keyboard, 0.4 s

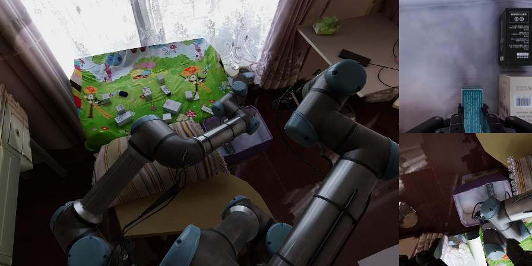R 296 622 527, -2 88 48, -100 1 -6, 88. L 179 1108 798, 1 100 0, -94 1 -34, 23. Camera 1179, -1 82 57, 100 1 0

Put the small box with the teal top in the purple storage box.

L> f6 z17
